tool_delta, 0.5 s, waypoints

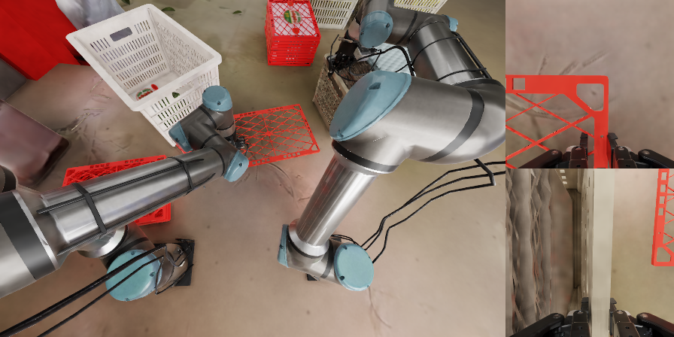R 372 517 693, -4 99 13, -97 0 -24, 21. L -75 655 361, 3 100 1, -97 3 -24, 23. Camera 756, 3 91 40, 100 -3 0

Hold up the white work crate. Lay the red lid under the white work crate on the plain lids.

R500503488501500500521 L582651482500500500477
